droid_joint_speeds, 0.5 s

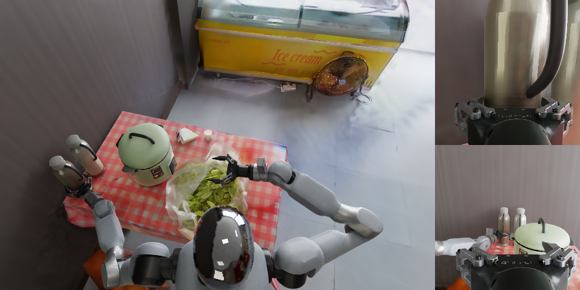R joints -8 29 -31 122 72 -18 -25, 391 45 428, 19 97 -18, 98 -19 0, 101. L joints 69 -56 -51 -61 -34 -9 -21, 499 816 112, 63 78 -8, 78 -63 0, 101. Camera -130 13 1384, 56 0 -83, 0 -100 0

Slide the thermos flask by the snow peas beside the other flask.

[0.00, 0.00, 0.00, 0.00, 0.00, 0.00, 0.00, 0.00, 0.34, -0.14, -0.08, -0.47, 0.01, 0.07, -0.17, 0.00]
